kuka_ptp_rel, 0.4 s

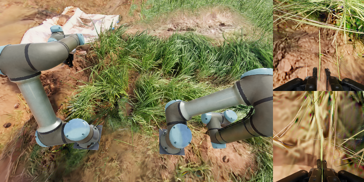R joints 3 -51 143 -181 -98 16, 109 -619 21, -14 3 -99, 97 -21 -14, 3. L joints 102 -56 87 -107 -87 -68, 564 548 216, -25 0 -97, -95 17 25, 16. Camera -152 -41 1142, 48 1 -88, 6 -100 1

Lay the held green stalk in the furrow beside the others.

R: PTP_REL {A1 0.20, A2 -3.73, A3 0.40, A4 3.39, A5 0.00, A6 0.21}
R: GRIP(0.0)
L: PTP_REL {A1 0.00, A2 0.02, A3 -0.04, A4 0.05, A5 0.01, A6 0.00}
L: GRIP(16.4)
